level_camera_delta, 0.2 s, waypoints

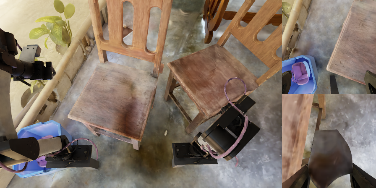R 484 825 319, 47 82 33, 61 -4 -79, 48. L -408 552 395, -2 88 48, 100 0 5, 90. Camera 1367, 0 88 47, 100 0 0

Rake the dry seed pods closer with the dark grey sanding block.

R491478534507491490457 L500500500
